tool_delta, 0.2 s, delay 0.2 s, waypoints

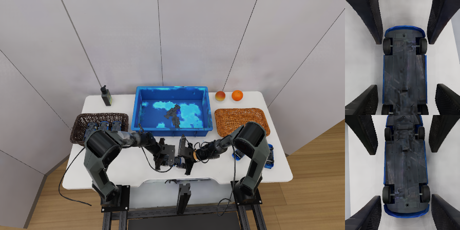R 39 977 351, -63 78 8, 13 1 99, 53. L -30 963 358, 39 92 -5, -12 -1 -99, 60. Camera 1018, 0 84 55, 100 0 0

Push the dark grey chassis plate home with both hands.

R512500487500501501513 L501500471500501501502
